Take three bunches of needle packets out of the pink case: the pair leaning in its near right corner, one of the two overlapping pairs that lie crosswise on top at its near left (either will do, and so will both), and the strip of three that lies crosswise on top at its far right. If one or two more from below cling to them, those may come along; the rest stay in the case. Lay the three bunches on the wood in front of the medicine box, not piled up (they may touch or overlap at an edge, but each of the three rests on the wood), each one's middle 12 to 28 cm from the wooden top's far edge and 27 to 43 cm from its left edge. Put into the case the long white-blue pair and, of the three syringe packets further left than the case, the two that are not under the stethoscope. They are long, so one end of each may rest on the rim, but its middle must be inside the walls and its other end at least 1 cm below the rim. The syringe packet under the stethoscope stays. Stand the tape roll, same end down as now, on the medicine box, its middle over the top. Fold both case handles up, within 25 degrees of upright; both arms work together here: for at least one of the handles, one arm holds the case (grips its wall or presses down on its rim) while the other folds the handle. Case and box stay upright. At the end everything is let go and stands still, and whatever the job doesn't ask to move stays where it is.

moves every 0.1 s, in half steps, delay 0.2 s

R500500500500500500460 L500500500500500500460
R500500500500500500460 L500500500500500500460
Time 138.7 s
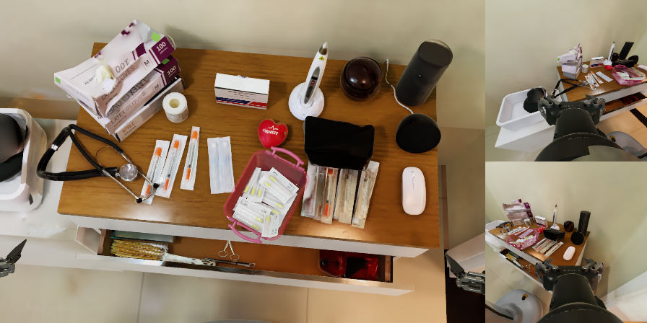C571 R610784303468559574592501539102e607745162 L382781310531557576592500462102e385751168

R500500500500500500460 L500500500500500500460
R500500500500500500469 L500500500500500500460
R500500500500500500481 L500500500500500500471
R500500500500500500491 L500500500500500500484
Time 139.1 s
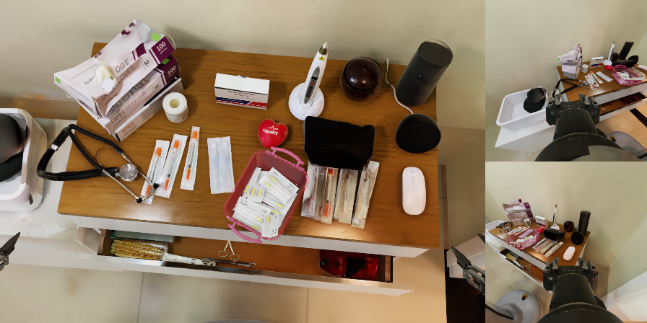C571 R610784303468559574592501539055e607745162 L382781310531557576592500462053e385751168

hold
hold
hold
hold
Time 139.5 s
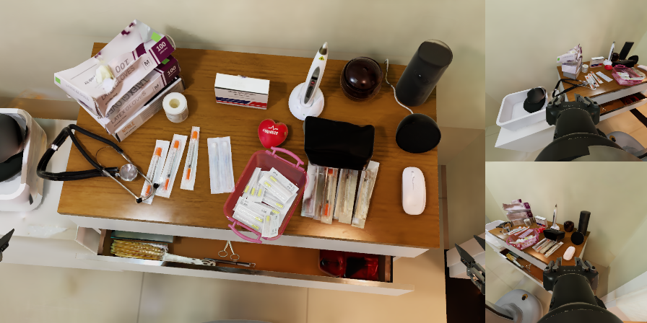C571 R610784303468559574592501539041e607745162 L382781310531557576592500462031e385751169

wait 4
L507498507e494498504
L527492532504506498500e477490518
L561488559508514495500e455478538
L591488579507518491500e439470557
L620492586505518488500e428464576
L644498588503520484500e424458593
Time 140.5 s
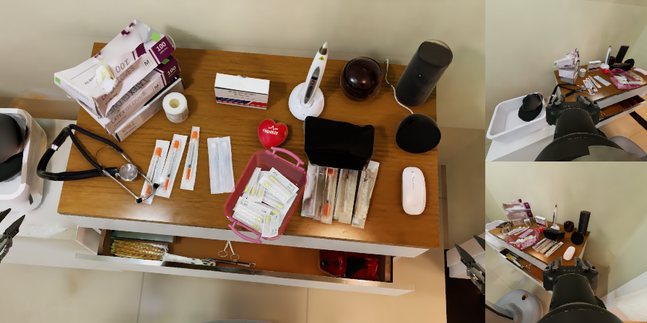C571 R610784303468559574592501539041e607745162 L390778319537553576590499457031e378748175

L661510577496520480500e427456609
L666526562490516479500e434458620
L666540542484512479500e447462627
L658556521476508480500e459468628
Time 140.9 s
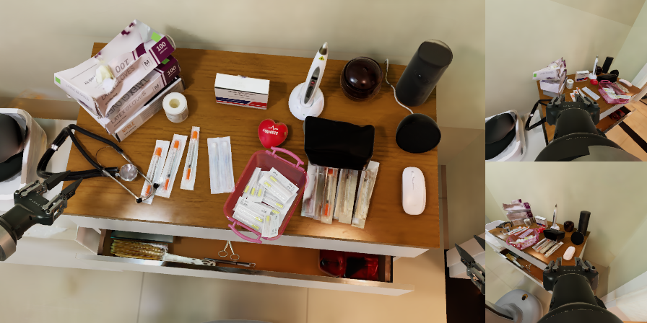C571 R610784303468559574592501539041e607745162 L419778337553547571583488446031e364740195

L645566502473506484500e471474625
L625570485473504490500e483480612
L600566475473502492500e492486595
L572554472478502496500e498490570
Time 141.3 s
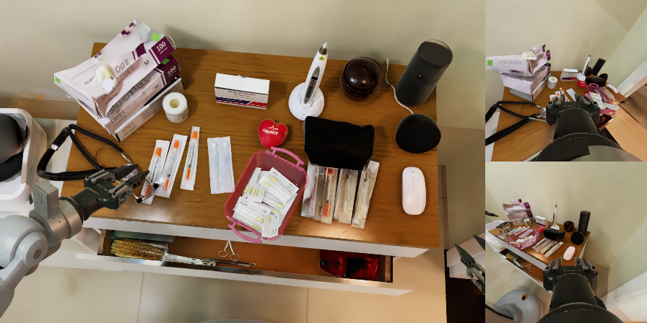C571 R610784303468559574592501539041e607745162 L450789342562550561578468447031e355733220

L540534480488502499500e500496542
L517512492e499500516
L504504498
hold
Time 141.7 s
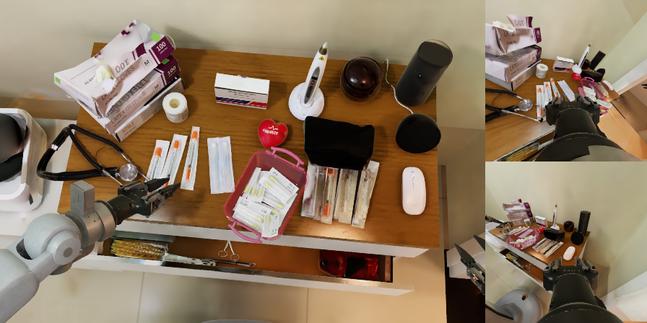C571 R610784303468559574592501539041e607745162 L463798338564555553577459451031e355731233

hold
hold
L503498508e501500508
L510498521500496500500e501498530
L518500543498490502500e505494556
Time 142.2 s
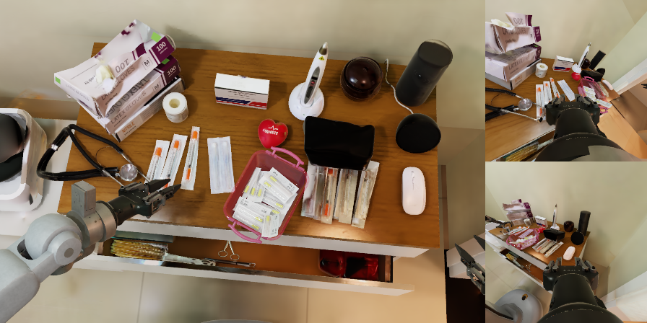C571 R610784303468559574592501539041e607745162 L463798338564555553577459451031e355731233

L527502558496486502500e509492582
L534504567496482502500e517488601
L538512567493480507500e528484614
L541520561489478511500e541480625
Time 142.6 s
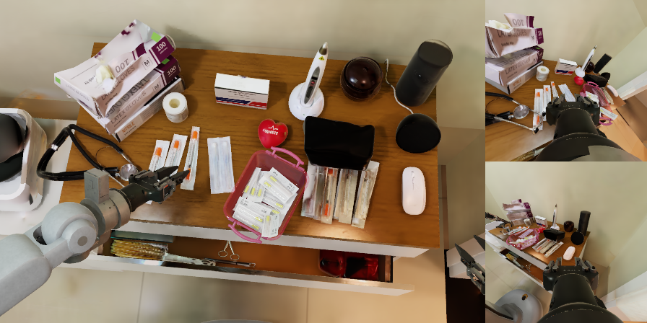C571 R610784303468559574592501539041e607745162 L468798347559557557581458459031e357730248

L542526551485476513500e553478628
L541534535481476518500e565476625
L536538517480476520500e574474616
L530536499480478522500e581472603
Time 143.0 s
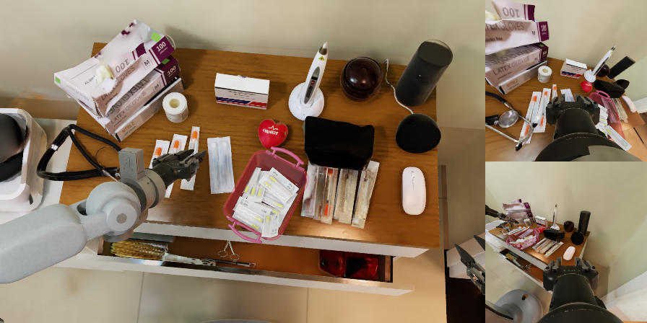C571 R610784303468559574592501539041e607745162 L476804358542568560590463478031e366726273

L521538484480480526500e582474591
L514534473482482526500e579478576
L509524469486486521500e569482558
L506516473489490517500e554484540
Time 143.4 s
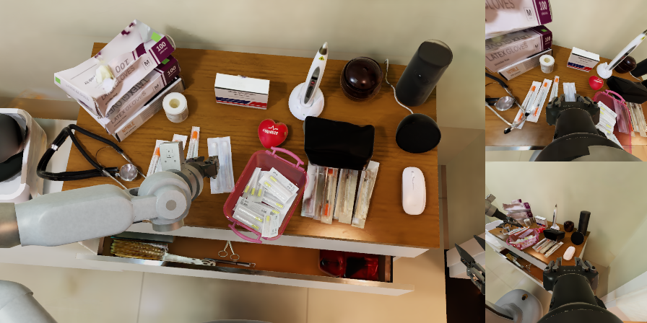C571 R610784303468559574592501539041e607745162 L482813356520583553597477499031e382720294

L501508486493494511500e532492523
L500502498e513498509
L500498504
L502498502
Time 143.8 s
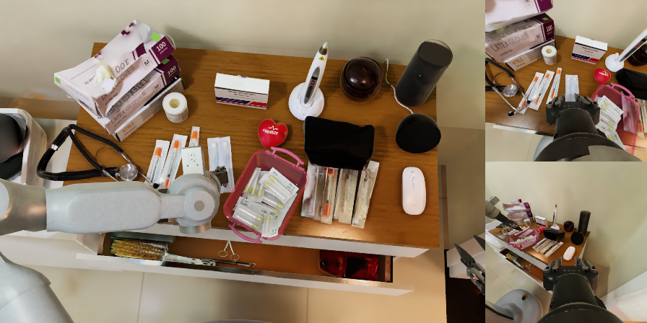C571 R610784303468559574592501539041e607745162 L482816350507588547599488506031e391718302

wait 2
L499524516
L497550532502498500500
L492546523
L495534508
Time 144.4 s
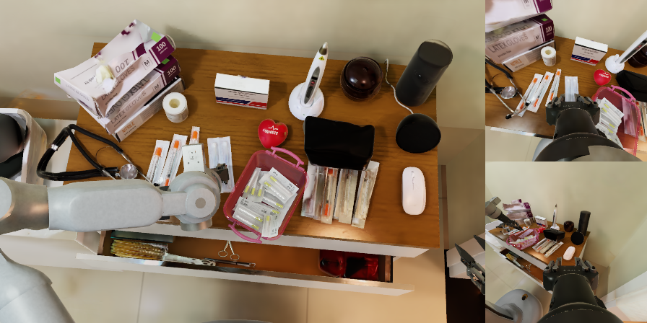C571 R610784303468559574592501539041e607745162 L483819353508587548599488507031e392719302

L501530506e502524504
L498526500e500520502
L498510500
L498506498498498500469
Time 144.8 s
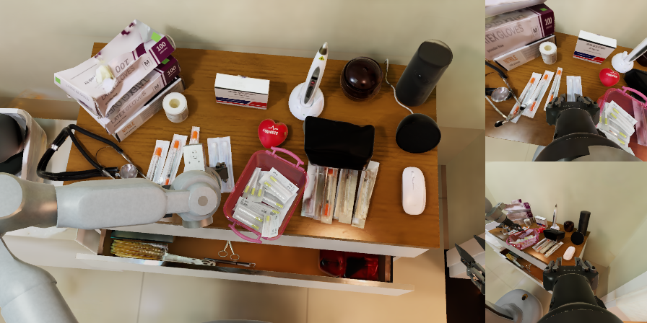C571 R610784303468559574592501539041e607745162 L482825356507587549599488507031e394723304

L500506496498498500469
L500504496498500500481
L500504496498500500484
L500504496500500500484
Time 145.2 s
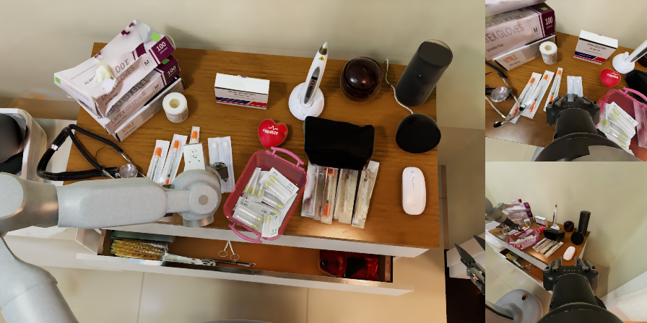C571 R610784303468559574592501539041e607745162 L482826356506587548599488508017e394724304

L500504496500500500484
L500456498
L498410498
L505376508
L504376506e478470478
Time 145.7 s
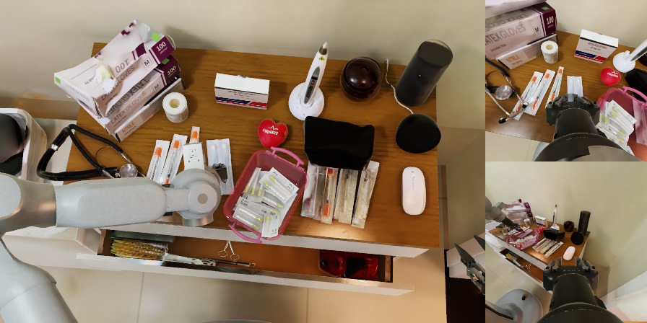C571 R610784303468559574592501539041e607745162 L481821355506588547599489509017e393722303

L504426506e485490487
L504472506
hold
hold
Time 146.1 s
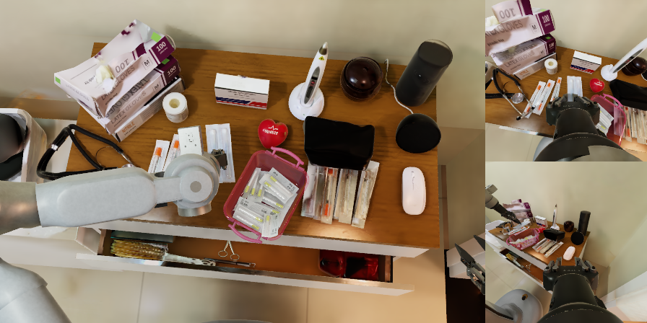C571 R610784303468559574592501539041e607745162 L482803356506588548599488508017e389716300

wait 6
L480498502500502502490e487490489
L430492502499510510490e460466459
L375488493498516518490e431448422
L349490471492518519490e419446395
L363500444485518513490e422462386
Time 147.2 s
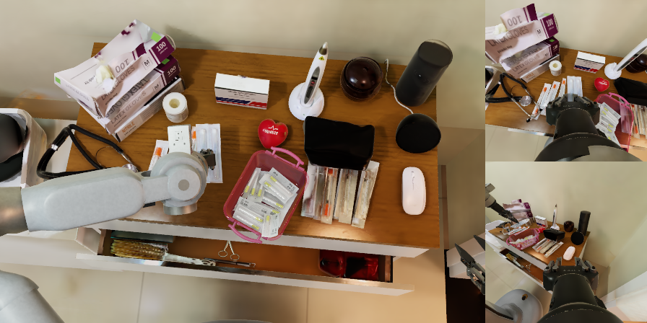C571 R610784303468559574592501539041e607745162 L472802356504588547600493503017e384712294

L398506434484514505490e437482399
L445508448488508499490e460494433
L482504475496504498490e486500473
L497500494
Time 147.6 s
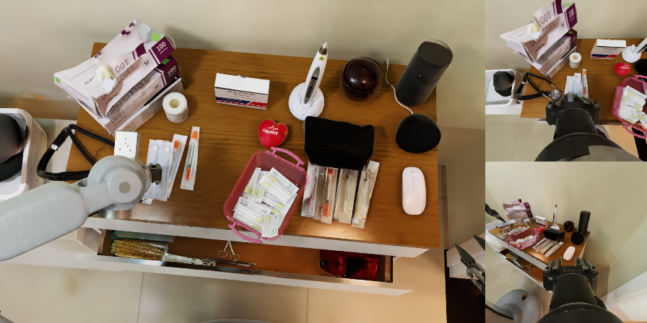C571 R610784303468559574592501539041e607745162 L447801346503592538600501491017e370705274

hold
hold
hold
R496498504e504500504
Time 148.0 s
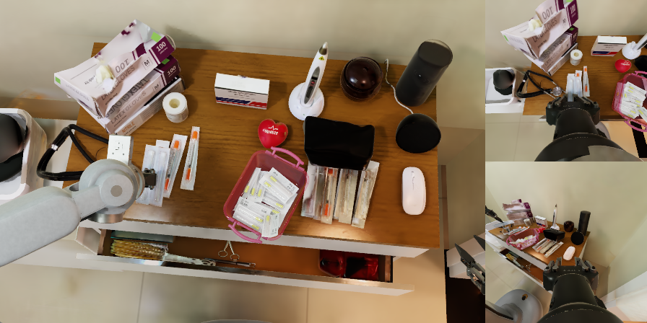C571 R610784303468559574592501539041e607745162 L446802344504593538600500490017e368705271

R485496517502496502500e515502513
R467492537504492506500e530502528
R448488555505488508500e544502542
R433486566505484508500e555502558
R420484573505482510500e564498571
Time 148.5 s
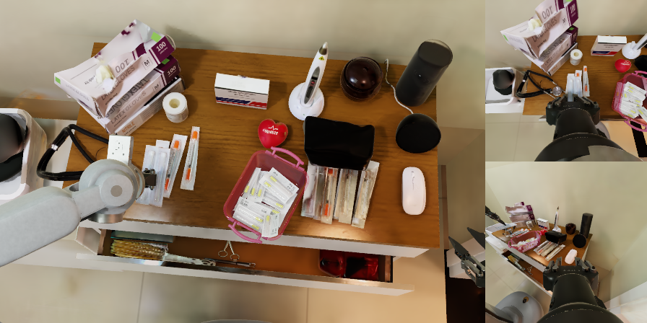C571 R605783308464557574591503542041e611745166 L446802344504593537599500490017e368705271

R404482576503480512500e567494585
R390482578501478510500e571488600
R380484575499476508500e568480613
R371490565495476506500e563472623
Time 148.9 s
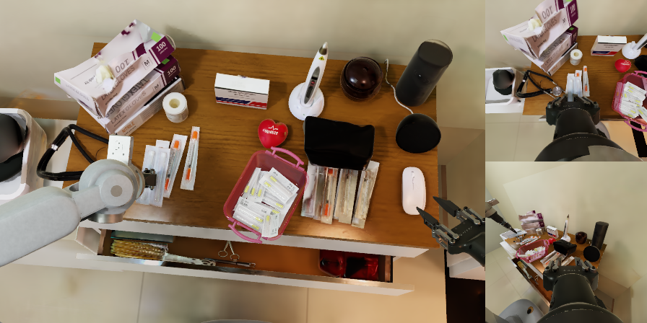C571 R588779323451551570584508553041e624744181 L446802344504593537599500490017e368705271

R364496556492476505500e553462632
R361502544490476501500e544452639
R364512532488476495500e530442644
R373524519485478491500e516434643
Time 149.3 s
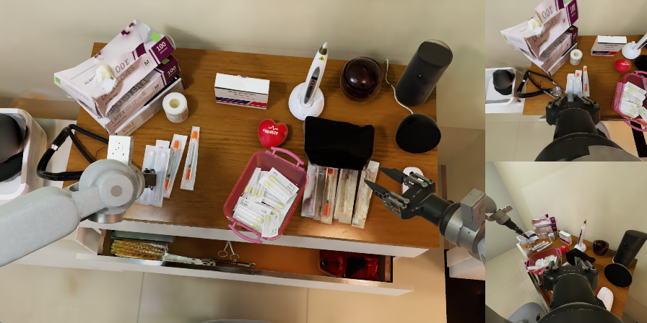C571 R561776336438551559574514566041e636738206 L446802344504593537599500490017e368705271

R382534508483480487500e502428640
R398542499482482481500e486416636
R415548491484484475500e473410627
R435556486486488473500e460410616
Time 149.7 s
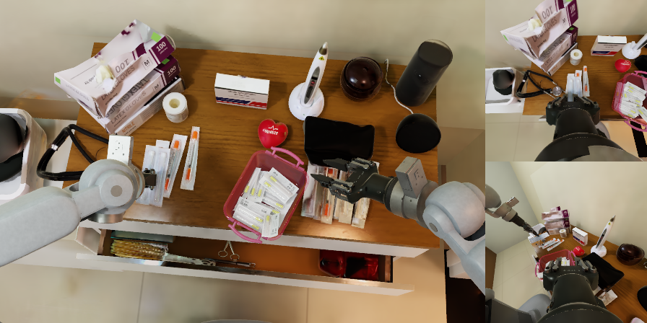C571 R535781340433561544565518574041e638724235 L446802344504593537599500490017e368705271

R452560484485490471500e449412603
R470558482487492469500e442416591
R487554487491496467500e436420578
R501550488493498468500e435426564
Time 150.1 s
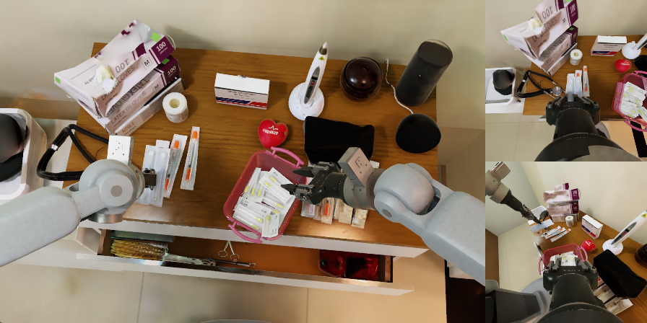C571 R522793337444577531562515577041e630706258 L446802344504593537599500490017e368705271

R509544487493496470500e438436551
R515536491496498474500e445446541
R518526496498500478500e454458530
R516518499499500484500e465470519
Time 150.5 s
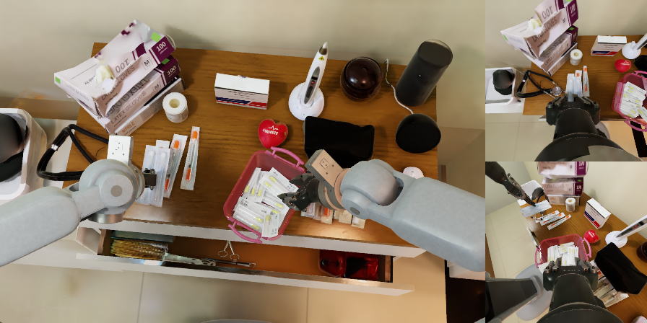C571 R522802334461588526563506577041e618693271 L446802344504593537599500490017e368705271

R510510499499500490500e479482512
R506504501e490492505
hold
hold
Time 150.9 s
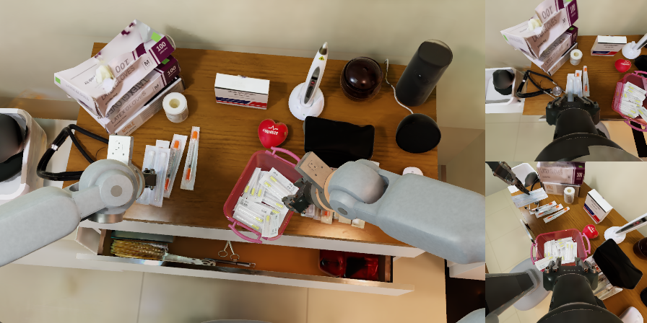C571 R524806334469592525563500577041e611687274 L446802344504593537599500490017e368705271

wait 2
R500504504
R496506504
R494508504e467468511
R494508504500502502500e457458510
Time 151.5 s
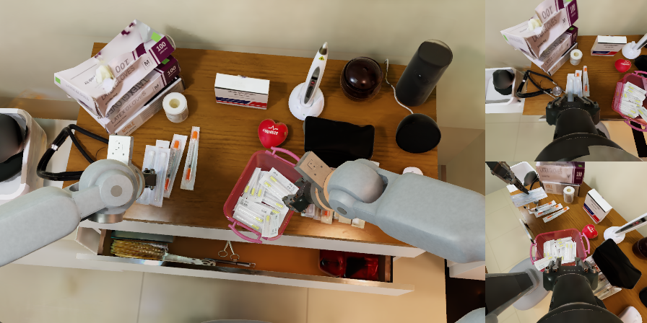C571 R525806334470592525563500577041e611687275 L446802344504593537599500490017e368705271

R501508506
R498508504
R494508504e467478511
R494508504500502500500e461472511
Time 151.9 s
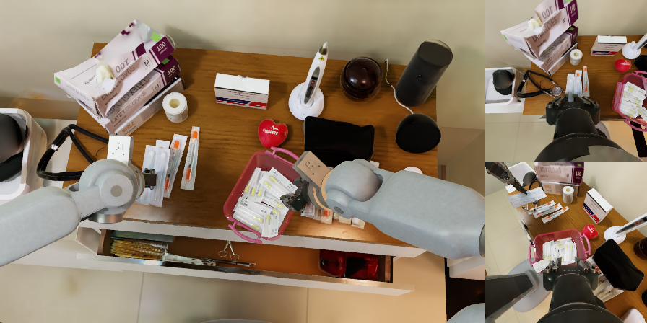C571 R524807335470592525564500577041e604681277 L446802344504593537599500490017e368705271

R498508504
R497508506
R496508504500502500500
R494508504e475486510
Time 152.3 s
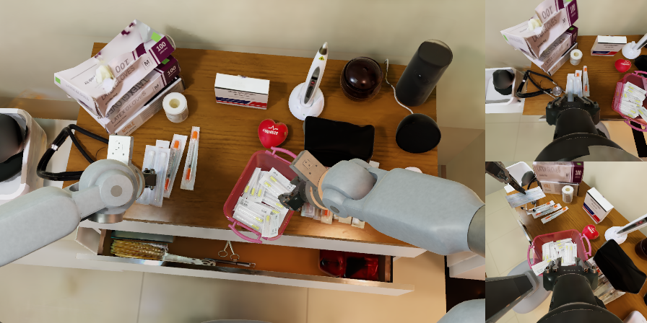C571 R523809336470592526565500576041e599678279 L446802344504593537599500490017e368705271

R492508505e471484511
R496508504
R496506504500502500500
R494508503
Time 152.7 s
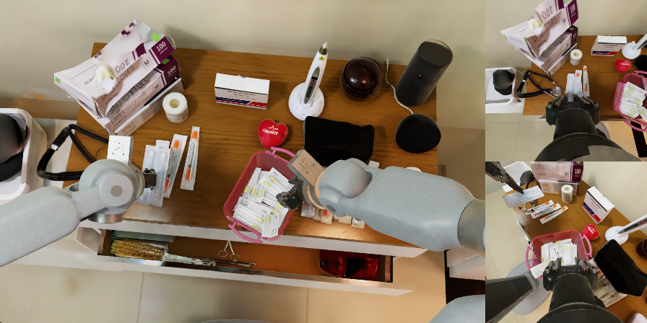C571 R522811337470592526566500575041e596677281 L446802344504593537599500490017e368705271

R492508505
R492508505500502502500e483496510
R492506505e481496510
R496508502
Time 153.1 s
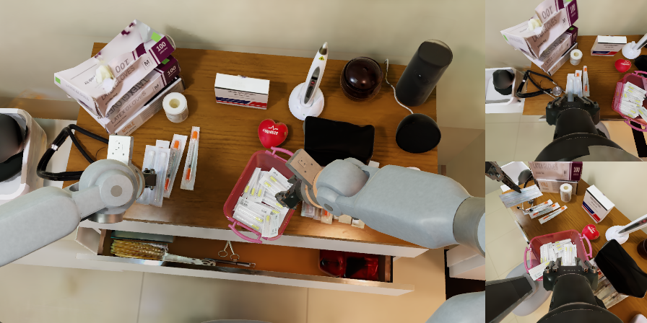C571 R521812338471592526567500575041e594677282 L446802344504593537599500490017e368705271

R494506504
R492508505498502500500
R492508505
R492508505
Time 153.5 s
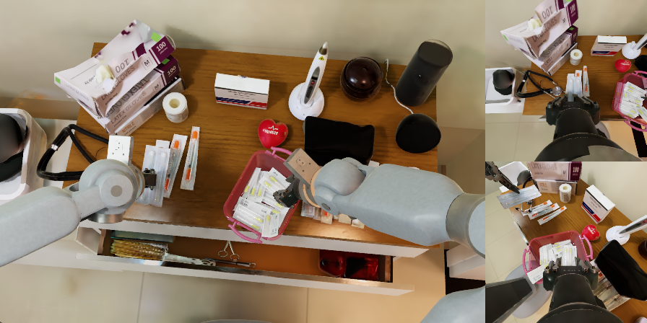C571 R520813339471592526567500574041e592677284 L446802344504593537599500490017e368705271

R494510503
R492510503
R494508503500502500500
R494508503
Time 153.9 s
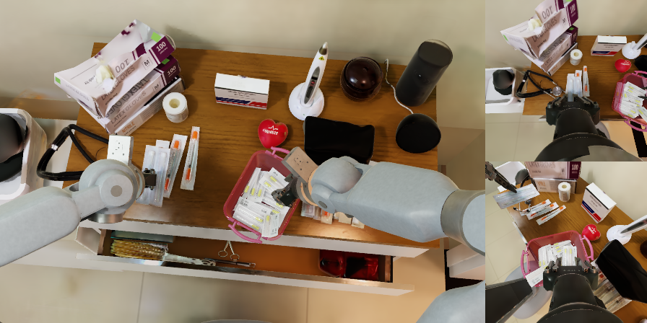C571 R520815340471592526568500573041e590678286 L446802344504593537599500490017e368705271

R494508501
R496510500
R496510500
R496510500
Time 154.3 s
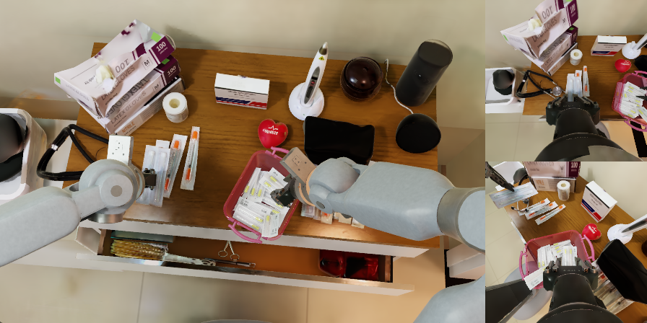C571 R519817340472592526569500573041e590679287 L446802344504593537599500490017e368705271

R498510500
R498510500
R498512498
R498512498
